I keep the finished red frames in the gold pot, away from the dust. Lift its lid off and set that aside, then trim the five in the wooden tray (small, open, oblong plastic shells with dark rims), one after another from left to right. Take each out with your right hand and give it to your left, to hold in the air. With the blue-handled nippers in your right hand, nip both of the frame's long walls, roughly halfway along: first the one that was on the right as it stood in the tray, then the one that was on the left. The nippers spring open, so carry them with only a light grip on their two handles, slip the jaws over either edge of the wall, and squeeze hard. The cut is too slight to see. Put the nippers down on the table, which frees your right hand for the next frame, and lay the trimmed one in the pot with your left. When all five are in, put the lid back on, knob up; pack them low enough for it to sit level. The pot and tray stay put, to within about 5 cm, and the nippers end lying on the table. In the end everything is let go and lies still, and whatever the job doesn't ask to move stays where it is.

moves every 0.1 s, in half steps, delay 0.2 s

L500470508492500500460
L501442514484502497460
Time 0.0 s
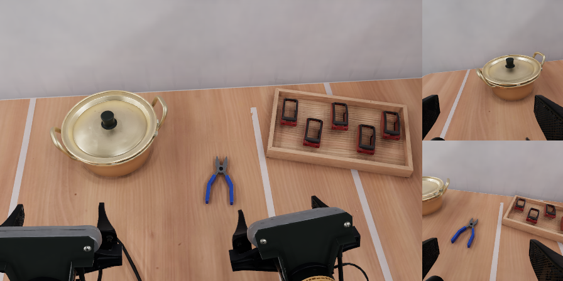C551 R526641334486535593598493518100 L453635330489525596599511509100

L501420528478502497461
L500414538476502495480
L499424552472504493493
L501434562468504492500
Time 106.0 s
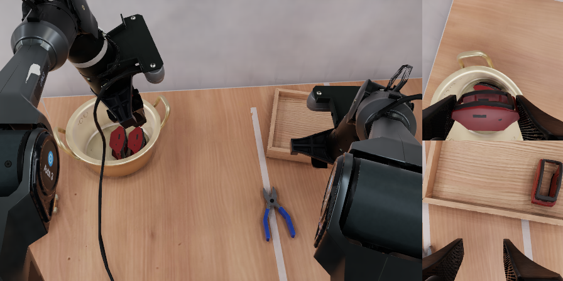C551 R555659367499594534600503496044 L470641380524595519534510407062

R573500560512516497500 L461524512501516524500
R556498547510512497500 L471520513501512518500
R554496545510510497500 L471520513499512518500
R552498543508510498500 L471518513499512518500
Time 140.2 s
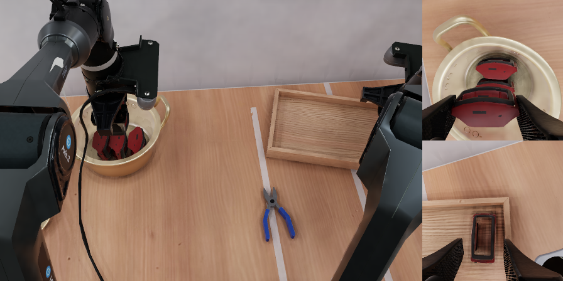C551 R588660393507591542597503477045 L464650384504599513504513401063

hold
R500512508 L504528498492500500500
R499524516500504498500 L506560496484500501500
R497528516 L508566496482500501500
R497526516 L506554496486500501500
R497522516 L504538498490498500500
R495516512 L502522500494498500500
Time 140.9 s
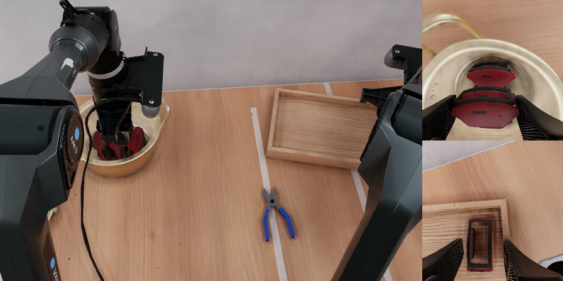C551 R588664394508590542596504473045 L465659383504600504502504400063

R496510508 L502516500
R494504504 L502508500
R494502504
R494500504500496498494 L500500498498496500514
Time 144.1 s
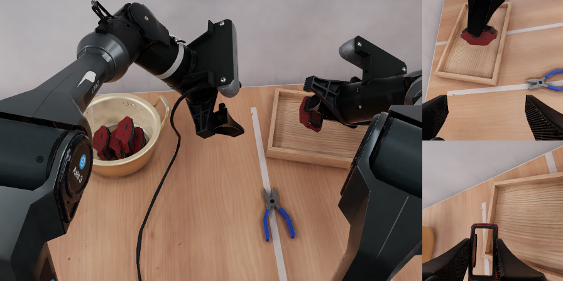C551 R543646384451570553581558499029 L516636375566574511501513401082

R443480483507490520500
R453482486507492518500
R457482488507492516500
R455482486507492516500
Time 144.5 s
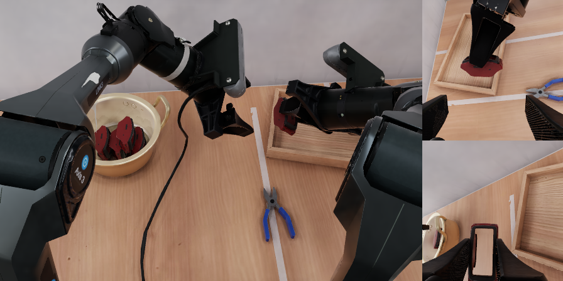C551 R534644382441561552574567505029 L517636375568573510501513401082

R459482488505492514500
R465484488505494514500
R469484488505494512500
R471484489505494512500
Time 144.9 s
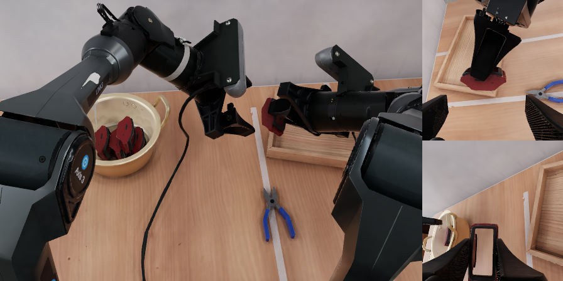C551 R529643381436557552570571508029 L518636375568572510501513401082

R470484491505494510500
R470484491505494510500
R476486491503496510500
R482486491504496508500
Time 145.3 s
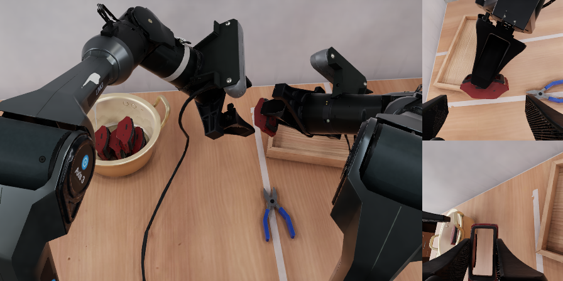C551 R526643380433553552567574510029 L518636375568572510501513401082

R486488493502498506500
R488488493502498504500
R488488493
R490490494
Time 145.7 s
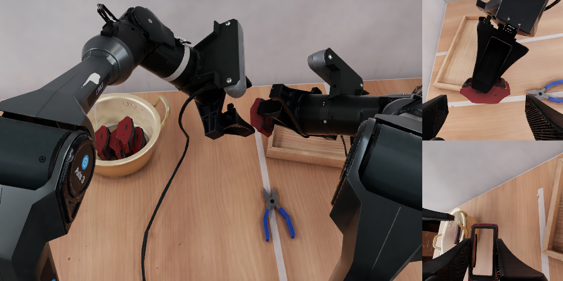C551 R525642380432552552566575510029 L518636375568572510501513401082

R492492496
R494494496
R496496498
hold
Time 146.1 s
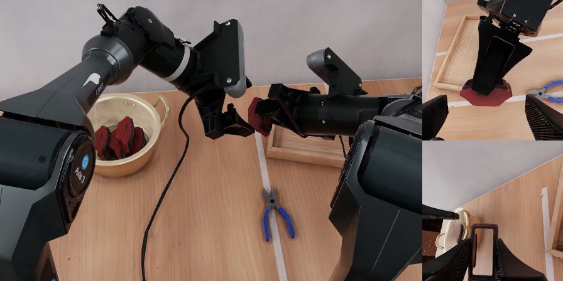C551 R524641379431551552564576511029 L518636375568572510501513401082

hold
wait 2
L514514503
L528528505502502500500
L532532508
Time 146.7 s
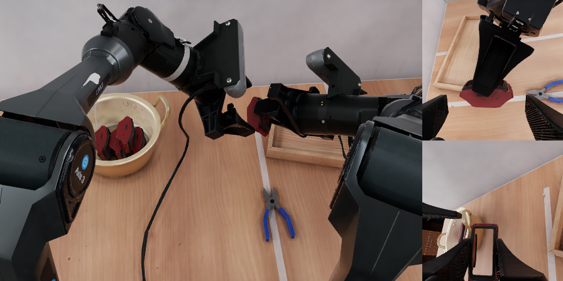C551 R523641379431551552564576511029 L518637375568572511501513401082

L532530504502506500500
L524518501
L518508499
L512500499
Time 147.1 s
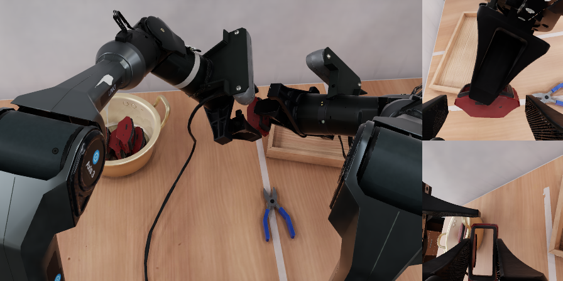C551 R523641379431551552564576511029 L521642376568573510500513401082

L510496498
L508496498502502500494
L508496498502502500494
L506496498502502500488
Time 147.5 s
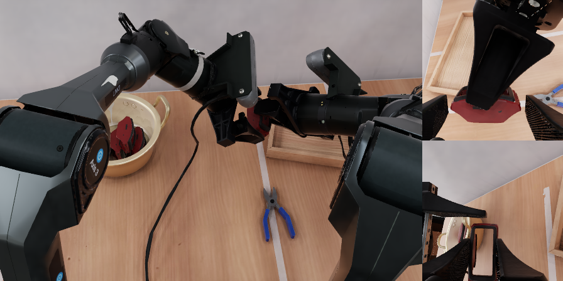C551 R523641379431551552564576511029 L522643376568573510500513401080

L506496500502502500488
L504496500502500500488
L502496502502500500488
L500496500502500500488
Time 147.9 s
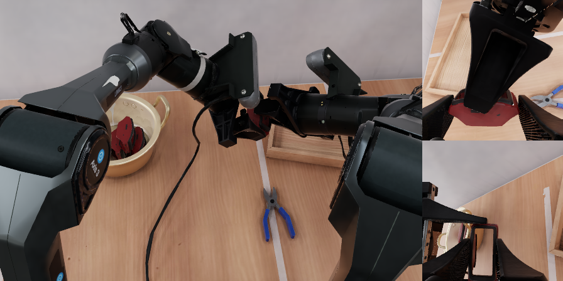C551 R523641379431551552564576511029 L523643376568572510500514401064

L500498500502500500488
L500498500500502500494
L500498498500502500494
R500500500500500500518 L500498500500500500494
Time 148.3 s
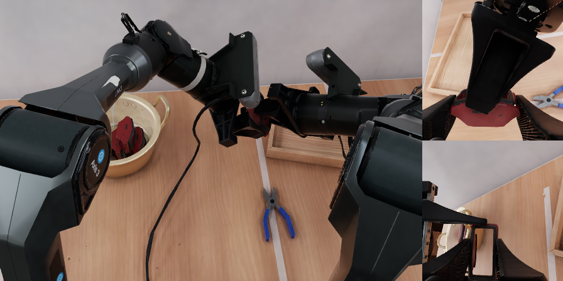C551 R523641379431551552564576511029 L523643376568572510500514401062

R500500500500500500518 L500498502502500500504
R502500500500500500511
hold
hold
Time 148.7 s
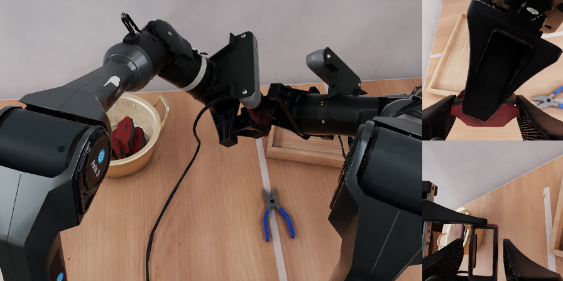C551 R523641379431551552564576511045 L523643376568572510499514401062

hold
R523488483500498496500
R542476466498498490500
R556470455497498486500
R559490445493496476500
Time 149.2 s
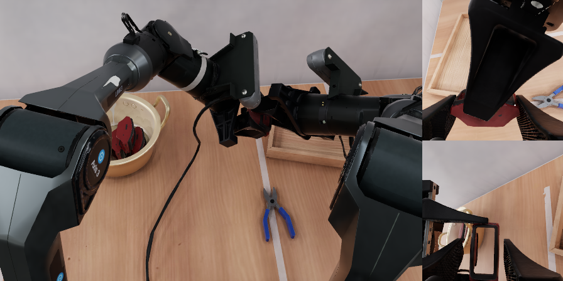C551 R525639377431551551565575511045 L523643376568572510499514401062

R555514437490494467500
R540522452491494472500
R539534448490496469521 L500500500468468494500
R539544442488496465521 L500500500436434489500
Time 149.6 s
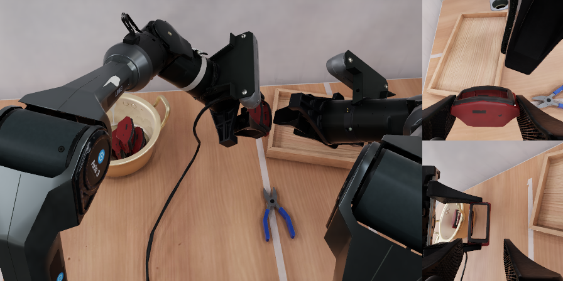C551 R533638368438562547574566511045 L523643376568572510499514401062

R532536454491498472511 L500500500442440491500
R534540454490498467500 L500500500432430489500
R535546450490498461500 L498500500422420488500
R529554445488496455500 L498500500407402483500
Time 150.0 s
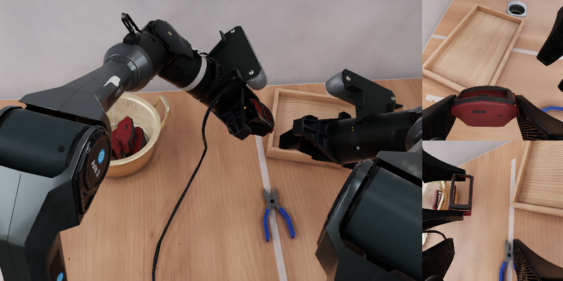C551 R537643360445573542582556511065 L523642376568572510530485406062

R523558447486496453500 L498500500401396483500
R504556456486494453500 L498500498401396483500
R492554464486494451500 L498502496399396483500
R479552473488496453500 L492510492431432475500
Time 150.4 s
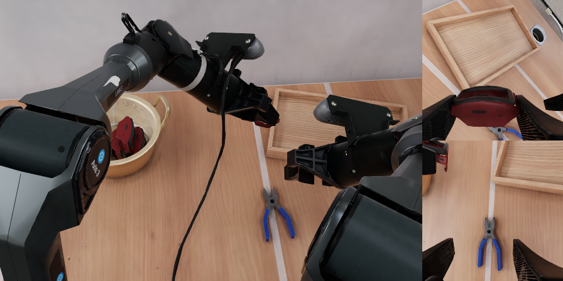C551 R538651351462586534593536511065 L524642377568572511568442456062

R477548481492498456500 L487516485465464470500
R483536489496500466500 L485516485491488474500
R490532498499500476500 L484510495503492478500
R496530502501500482500 L486504497505496482500
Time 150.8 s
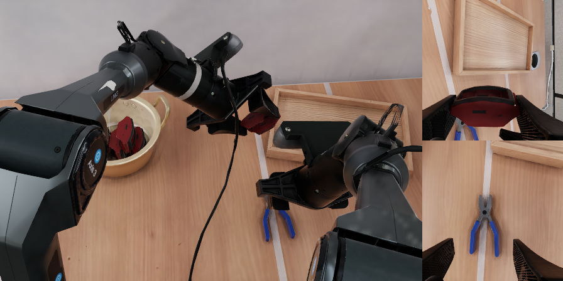C551 R533659345481595525598516513065 L523644375574566510567426496062

R498528504501500484500 L488504497505496486500
R498526506501500488500 L490504498505498488500
R500524506500500490500 L492504496502498490500
R500524506500498490500 L492504496502498490500
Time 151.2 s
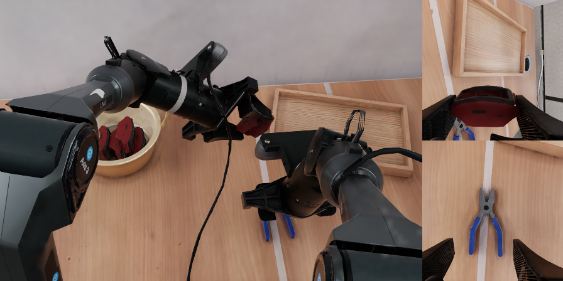C551 R531663344489596524599509513065 L521645375579559514561421495062

R500522504500498490500 L492504494500498490500
R500522504500498492500 L490504494500498490500
R500520504500500492500 L492504494500500492500
R502516506502500494500 L494502494
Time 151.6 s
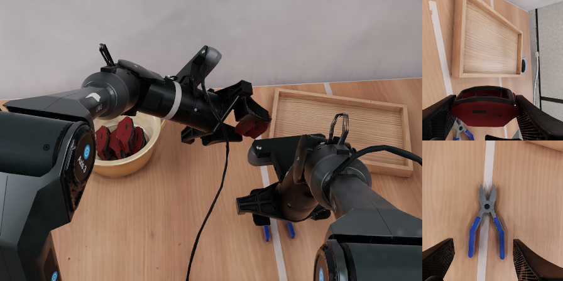C551 R530666343492597523599505513065 L520646375581556517557418495062

R504510506 L498502492
R506506508 L498502490
R506506508 L498502490
R504506508 L498502490
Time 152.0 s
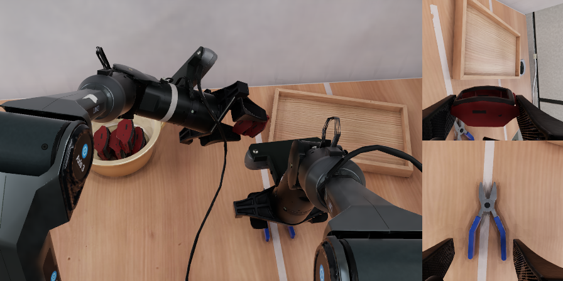C551 R530667343493597523599504513065 L520646375582554518556417494062

R504506508 L500502492
R504504506 L500502494
R502502502
hold
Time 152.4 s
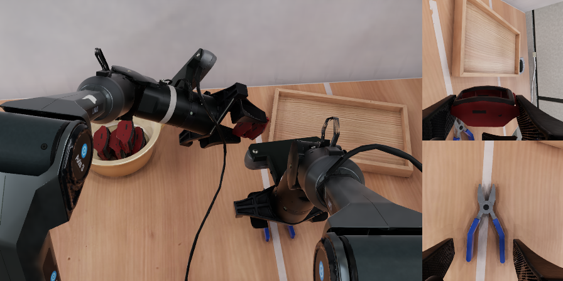C551 R530667344494597524599503513065 L520646374583554516555417495062

hold
hold
R500516502
R498534502500498500500
R498536502
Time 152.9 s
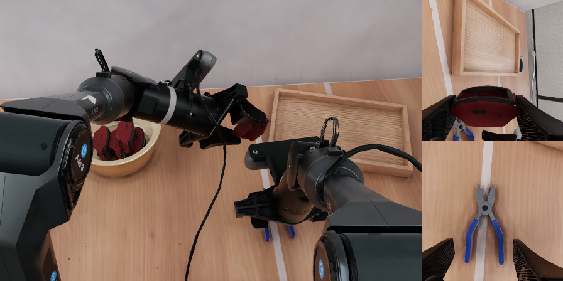C551 R530668344494597524599502514065 L520646374583554516555417495062

R498528502
R498516504
R498508504
R498504502
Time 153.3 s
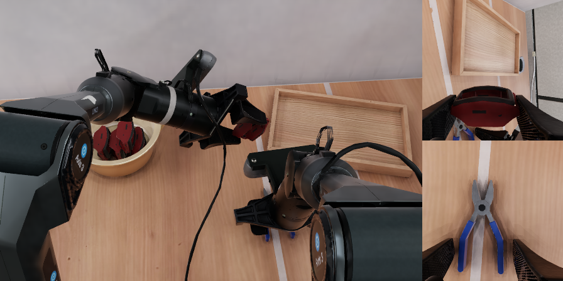C551 R530673344495597524599502515065 L520646374583554516555417495062

hold
R498502500498500502494
R498502500498500502494
R498502498498500502488
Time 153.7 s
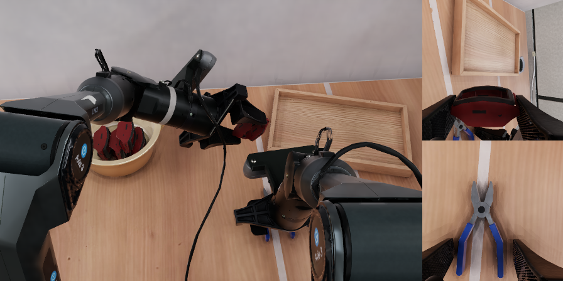C551 R530674345495597524599501515063 L520646374583554516555417495062

R498502498498502502488
R498502498498502502488
R498502496498502502490
R498502496498502500494
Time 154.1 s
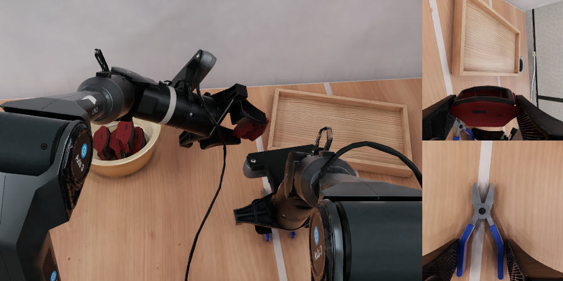C551 R530674345495597524599502515048 L520646374583554516555417495062

R498502496
R498502496
R498502496
R498502496
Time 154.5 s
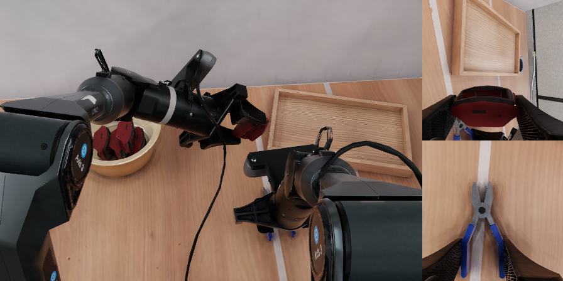C551 R530674345494597525599502514044 L520646374583554516555417495062

R496464500500498508500
R492428502501500516500
R485416511505500528500
R485418525512502537500
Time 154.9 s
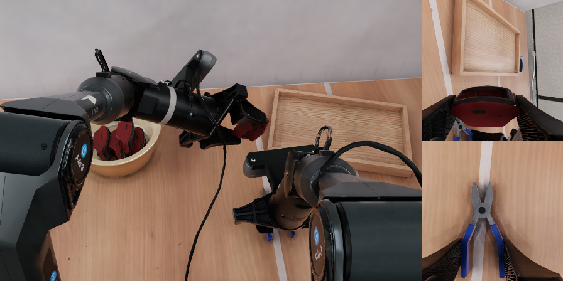C551 R529671343491597521599506514044 L520646374583554516555417495062

R484432533516502541500
R482438535518502543500
R482440535518502543500
R484442533518504543500
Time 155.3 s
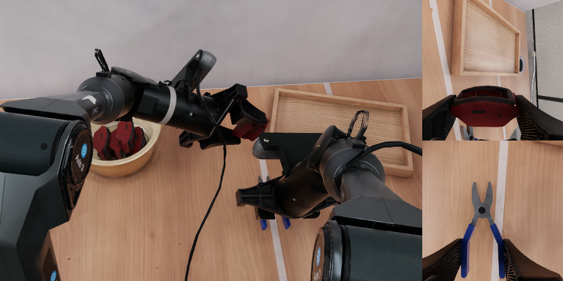C551 R526662345471593524595527512044 L520646374583554516555417495062

R484446531516504543500
R484448531516504543500
R493460526515502529500
R499470520511500515500
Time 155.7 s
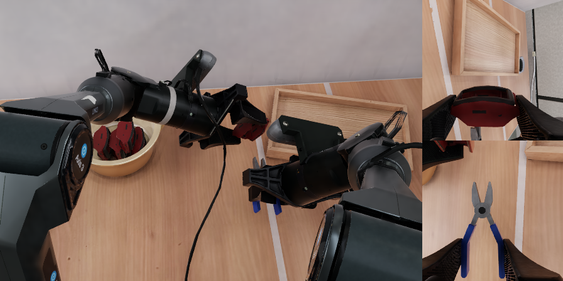C551 R522656349450581530586549511044 L520646374583554516555417495062

R505480516510500504500
R507484514508500500500
R509486512508500498500
R509484512508500498500
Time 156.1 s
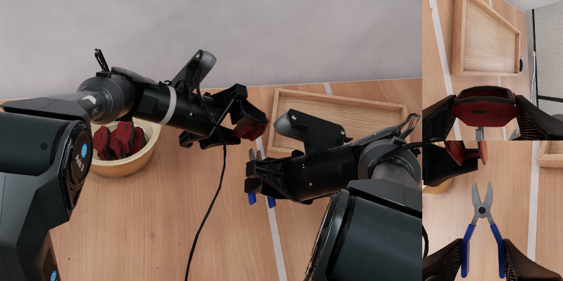C551 R521654350444577531583555512044 L520646374583554516555417495062

R507488510506500498500
R504490506
R502494502
hold
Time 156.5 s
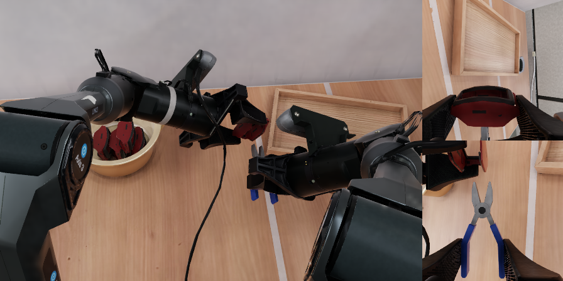C551 R522653351445576533583554513044 L520646374583554516555417495062

hold
hold
hold
hold
hold
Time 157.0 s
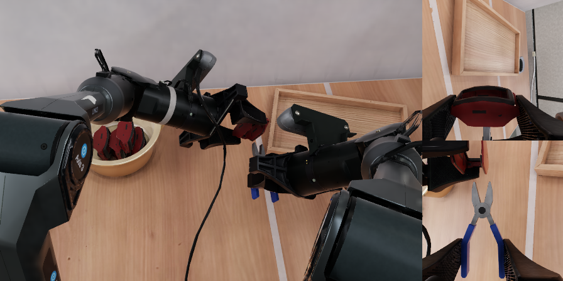C551 R522652351445576533583554513044 L520646374583554516555417495062

hold
R500502510
R499504518
R499504518
R497506518
R499506518
R499506520
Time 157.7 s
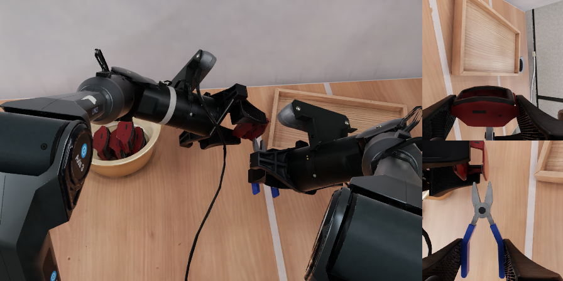C551 R522651353444576534583554514044 L520646374583554516555417495062

R499506522
R499506520
R499506518
R499508514
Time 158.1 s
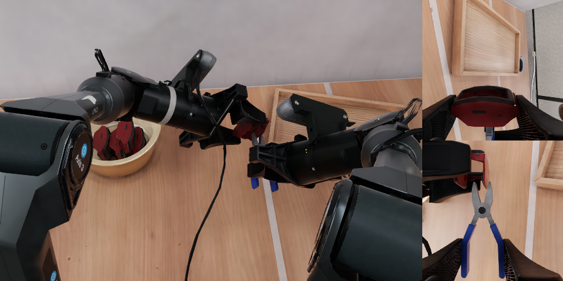C551 R522651356444576534583554515044 L520646374583554516555417495062

R500508508
R500508506498504500460
R500508504498502500460
R498508504498502500466
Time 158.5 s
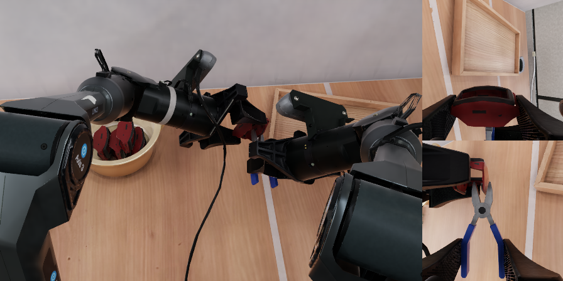C551 R522651357444576534583554514035 L519646374583553516555417495062

R500508504498502500466
R500508504498502500466
R500508502
R500506502
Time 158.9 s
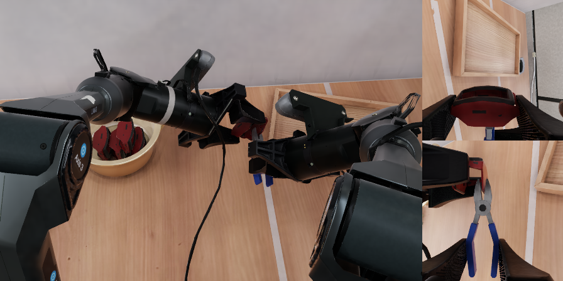C551 R522651357444576534583554514034 L519646374583554517555417495062

R500504500
hold
L502498498
L502498498
L502498498
L502496498
L502496498
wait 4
R502502500500500500514
R502502500500500500508
R502502500500500500506
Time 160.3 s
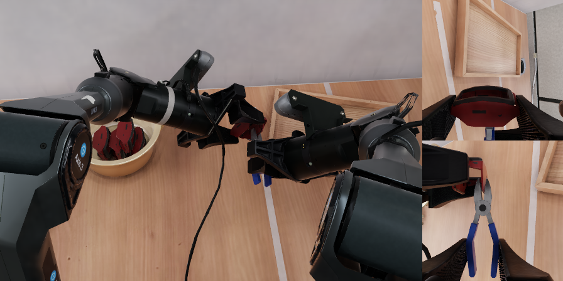C551 R521651358444576533583555514036 L519647375582554517555417495062

L498502504
L496502508
L496502506
R501498480 L496502506
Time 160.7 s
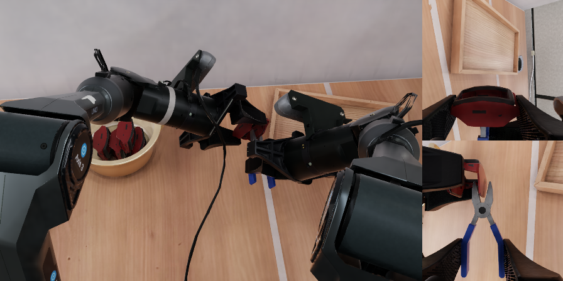C551 R522652358444576533583555513044 L520646373583553515554416496062

R502498460 L498502506
R502496460 L498502506
R499494470 L498502506
R477480481 L498502504
R457468484 L498502504
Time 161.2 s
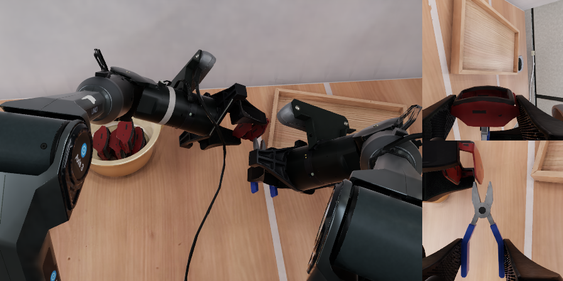C551 R523653353445577534583554511044 L519646374583553516554416495062

R458470494
R472480503
R485488511
R493486518
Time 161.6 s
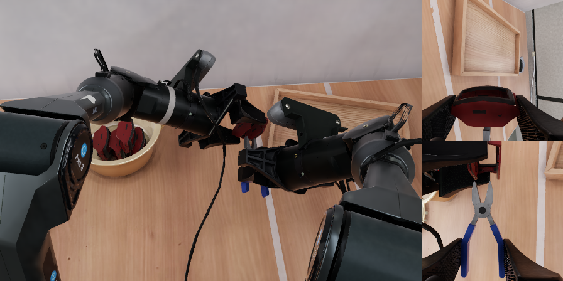C551 R518650352445576534583555511044 L519646374583553516555416495062

R495488520
R495490520
R495492518
R495492516
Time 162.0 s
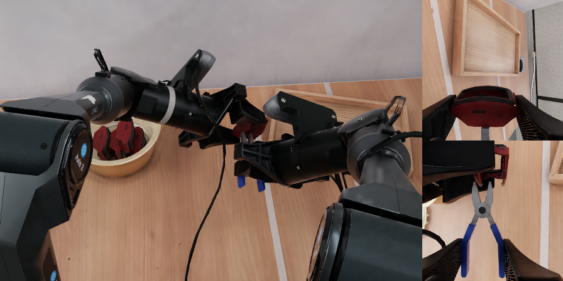C551 R517649355445576534583555512044 L519646374583553516555417495062

R498492510
R498492508
R498492506502498500460
R500492506502498498460
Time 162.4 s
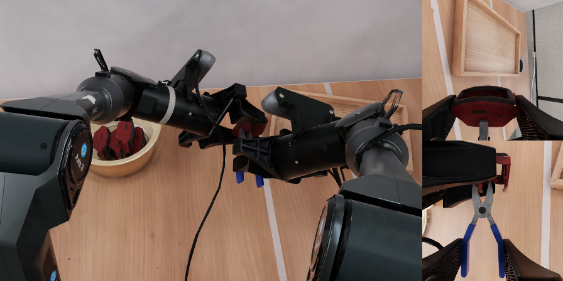C551 R517649356445576534583555512044 L519646374583554516555417495062

R500492504502498498467
R500492504502498500467
R502494504502500500467
R502494504
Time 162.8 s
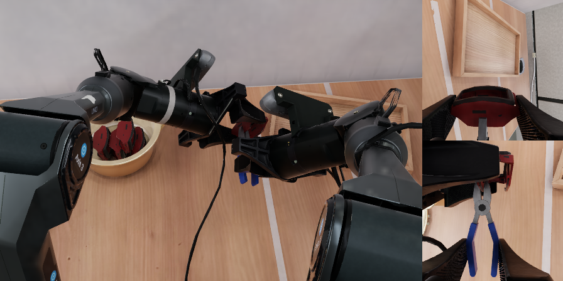C551 R516649356445576533583555513034 L519646375583553517555417495062

R500496504 L500502496
R500496502 L500502496
L500502496
L500502496
L500502496
hold
L500502498
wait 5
R500498502500500500514
R500498502500500500509
R500498502500500500506
R498504496
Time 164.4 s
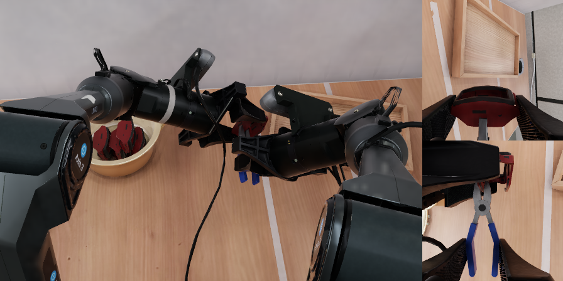C551 R517647357445576534583554513044 L519646374583554517555417495062

R496506492
R498506494
R500510464
R503514434
R503514432
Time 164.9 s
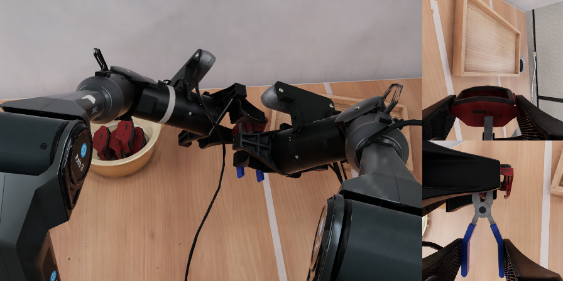C551 R517647357445576534583554513044 L519646374583554516555417495062

R510526452497496488500
R519538473493494474500
R531550482492494462500 L482498503512508507500
R537556486492496456500 L466494506521516513500
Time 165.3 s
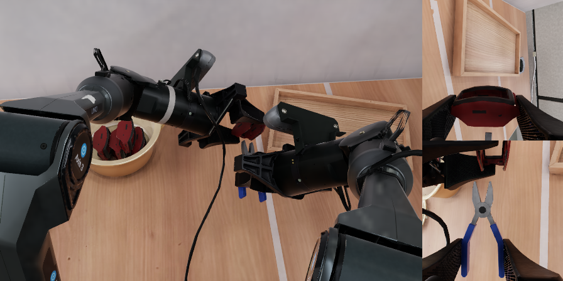C551 R518650349448579533585551513044 L519646374583554516555417495062

R537556486492496456500 L454490508531524520500
R537556486492498456500 L445484513537528524500
R539556486492498456500 L443480513539530526500
R539556488492498456500 L443480511539530526500
